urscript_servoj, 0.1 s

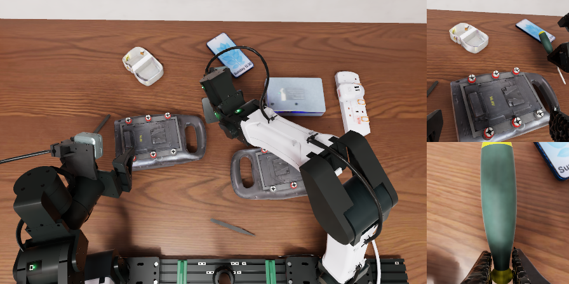R joints 36 117 74 -10 13 17, 437 9 68, 61 15 -78, 23 -97 0, 14. L joints 9 30 28 -28 23 4, 246 231 215, 85 -23 -47, -19 -97 14, 77. Camera 64 34 792, 33 -1 -94, 0 -100 1
servoj([0.6280, 2.0400, 1.2969, -0.1771, 0.2307, 0.2970]) # right
rq_move(217) # right
servoj([0.1564, 0.5278, 0.4965, -0.4917, 0.3984, 0.0620]) # left
rq_move(36) # left

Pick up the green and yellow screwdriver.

servoj([0.6980, 1.8344, 1.0574, 0.0694, 0.2528, 0.1528]) # right
rq_move(255) # right
servoj([0.1747, 0.7113, 0.7336, -0.6756, 0.5295, 0.2337]) # left
rq_move(46) # left
